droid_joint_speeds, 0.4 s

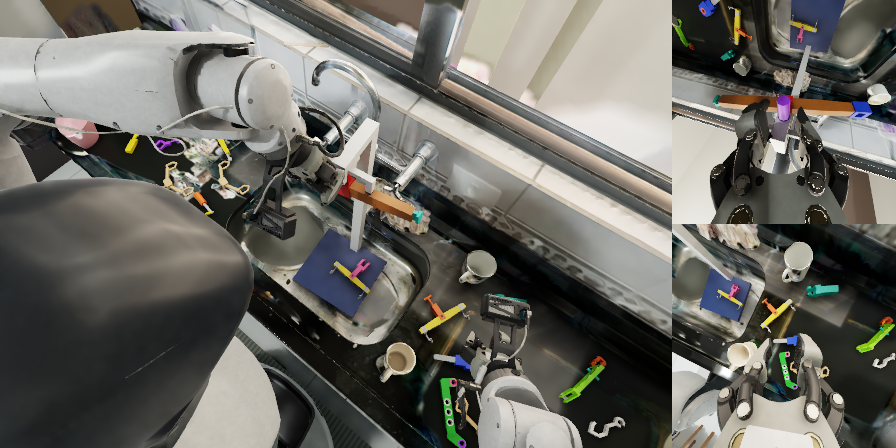R joints -49 7 59 -126 5 8 48, 417 -311 205, 58 28 -76, 42 -91 -1, 33. L joints -69 -62 31 -97 100 -54 50, 403 56 394, 27 -23 -94, -9 96 -27, 33. Camera 149 -174 931, 35 28 -89, 62 -78 0

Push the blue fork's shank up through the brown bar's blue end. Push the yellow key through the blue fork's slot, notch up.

[0.00, 0.00, 0.00, 0.00, 0.00, 0.00, 0.00, 0.72, -0.07, -0.03, 0.08, 0.01, -0.06, 0.05, -0.01, 0.72]
